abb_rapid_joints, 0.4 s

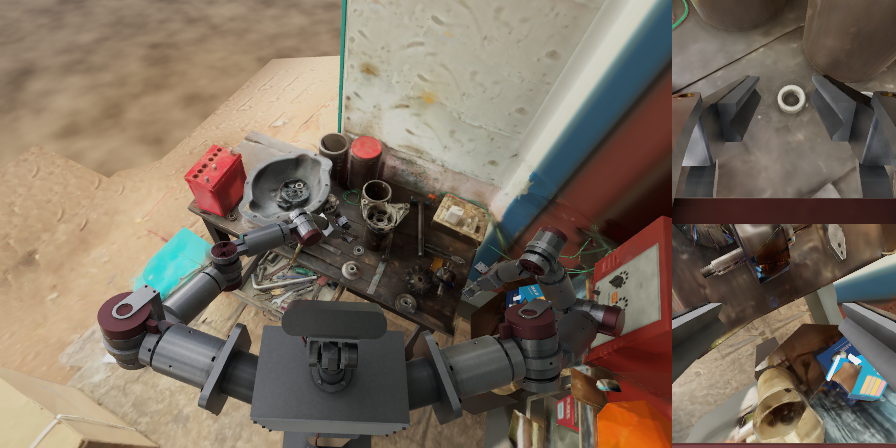R joints 136 -28 -86 -122 84 131 12, 317 -463 142, 30 2 -95, 62 -76 18, 82. L joints 16 101 -7 -30 -75 38 0, 566 -61 35, 36 -53 -77, -84 -54 -1, 42. Camera -188 5 1208, 56 0 -83, 3 -100 2
T_ROB_R: MoveAbsJ [136.0,-27.9,-86.4,-121.7,84.2,130.6,11.9], vmax, fine, tool0;
T_ROB_R: g_MoveTo 82.4;
T_ROB_L: MoveAbsJ [15.6,101.4,-6.5,-29.7,-75.5,38.2,-0.3], vmax, fine, tool0;
T_ROB_L: g_MoveTo 42.0;

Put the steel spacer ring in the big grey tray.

T_ROB_R: MoveAbsJ [136.5,-28.3,-86.7,-121.6,84.0,130.8,12.1], vmax, fine, tool0;
T_ROB_L: MoveAbsJ [15.9,103.6,-7.3,-25.6,-77.7,37.6,2.5], vmax, fine, tool0;
T_ROB_L: g_MoveTo 42.2;
